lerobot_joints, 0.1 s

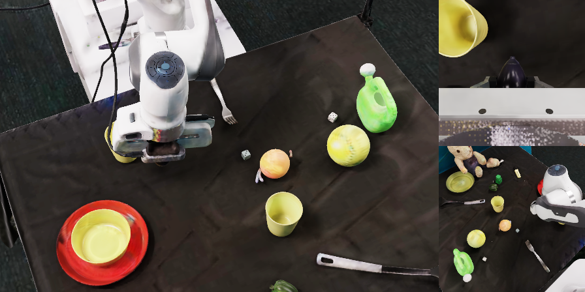R joints -7 -5 -13 -141 -10 136 46, 432 -169 95, -7 -9 -99, 24 96 -10, 38. Camera 1083 -324 1126, -50 22 -84, 40 91 0
{"j1.pos": -6.9, "j2.pos": -5.2, "j3.pos": -13.2, "j4.pos": -140.9, "j5.pos": -9.5, "j6.pos": 135.6, "j7.pos": 46.5, "grip.pos": 48}

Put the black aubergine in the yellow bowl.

{"j1.pos": -8.5, "j2.pos": 1.9, "j3.pos": -15.2, "j4.pos": -132.1, "j5.pos": -5.4, "j6.pos": 134.0, "j7.pos": 41.3, "grip.pos": 40}
